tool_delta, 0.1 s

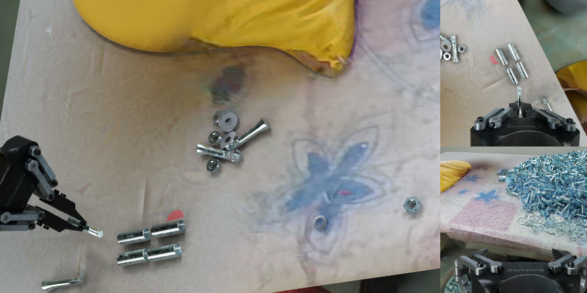R 106 600 183, -19 58 79, 98 3 21, 103. L -591 668 395, -1 100 1, -52 0 -85, 7. Camera 710, -47 74 48, 84 54 0

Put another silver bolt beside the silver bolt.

L489517499500501480495
